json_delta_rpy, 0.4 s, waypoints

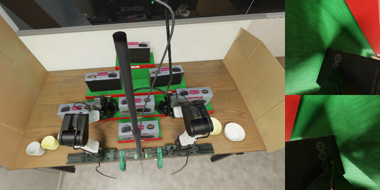R 295 -124 42, 44 59 -67, -30 -61 -73, 0. L 307 137 57, 48 -56 -68, 32 -61 73, 0. Camera -188 -26 972, 54 -1 -84, -6 -100 -3

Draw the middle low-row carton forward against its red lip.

{"right": {"position": {"x": -28.4, "y": 28.4, "z": 19.1}, "rotation": {"roll": 6.0, "pitch": -0.5, "yaw": 5.9}}, "left": {"position": {"x": -42.7, "y": -26.3, "z": 2.5}, "rotation": {"roll": -5.1, "pitch": 1.8, "yaw": -6.4}}}
